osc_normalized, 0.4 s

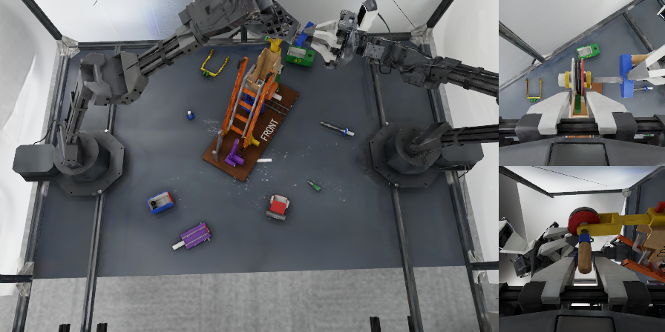R 201 -150 311, 28 96 2, -1 2 -100, 20. L 222 -64 327, 48 -28 -83, -53 -85 -3, 16. Camera -319 -13 968, 30 1 -95, -2 -100 -1

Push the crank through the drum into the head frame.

[0.016, 0.017, 0.001, -0.012, -0.001, -0.006, 1.00, 0.001, 0.002, 0.008, -0.006, 0.001, -0.004, 1.00]
